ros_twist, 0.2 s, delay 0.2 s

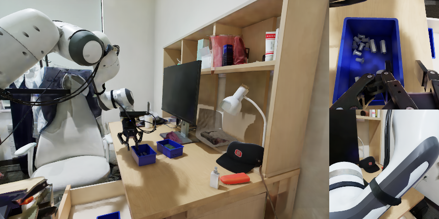R 520 170 54, -16 -66 -73, -98 19 4, 40. Camera 191 -551 390, 58 80 -16, 81 -59 2

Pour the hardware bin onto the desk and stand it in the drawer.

twist: {linear: {x: 0.000, y: 0.000, z: 0.000}, angular: {x: 0.00, y: 0.00, z: -0.02}}
gripper: {position: 0.000}
